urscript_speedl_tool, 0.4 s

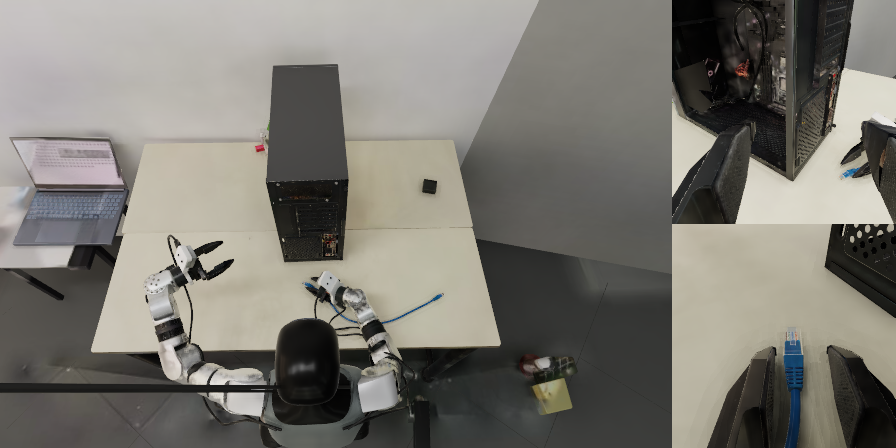R -59 1148 458, -82 36 44, 47 -1 88, 29. L -272 903 444, 81 7 58, 59 -1 -81, 58. Camera 1160, 1 86 51, 100 -2 0

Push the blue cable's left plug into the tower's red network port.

speedl(in_tool([-0.020, 0.002, 0.008, 0.00, 0.00, 0.00]), a=5) # right
rq_move(164) # right
speedl(in_tool([0.000, 0.000, 0.000, 0.00, 0.00, 0.00]), a=5) # left
rq_move(74) # left
